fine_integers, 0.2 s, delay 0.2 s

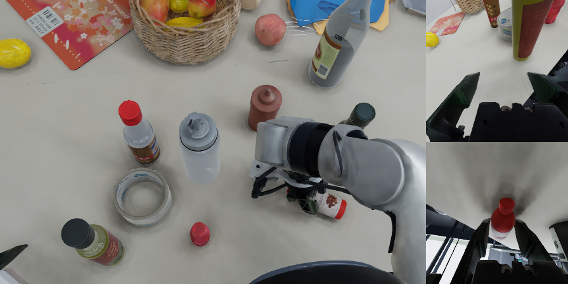R 239 -128 16, -30 -32 -90, 86 -50 -11, 37. L 178 292 54, 65 -48 -59, -70 -68 -22, 82. Camera 99 58 668, 37 -4 -93, -12 -99 0
23922,-12803,1596,25313,15083,-6567,3747,17838,29202,5418,23913,-11705,13359,8180

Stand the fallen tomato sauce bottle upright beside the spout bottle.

24041,-12815,2932,25280,15155,-6496,1881,17845,29206,5425,23915,-11705,13363,8180
